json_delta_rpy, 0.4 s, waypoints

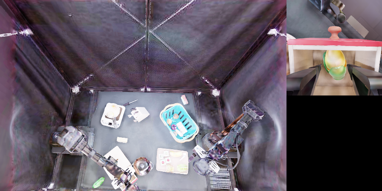R -170 -273 271, -37 43 -82, -76 -65 -1, 62. L -236 117 62, -11 -9 -99, -67 74 1, 47. Camera -232 11 1256, 44 1 -90, 3 -100 0

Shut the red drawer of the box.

{"right": {"rotation": {"roll": 0.0, "pitch": 0.0, "yaw": -0.1}, "grip": 1.00}, "left": {"position": {"x": -1.7, "y": -1.6, "z": 40.6}, "rotation": {"roll": 0.2, "pitch": -0.1, "yaw": 0.0}}}
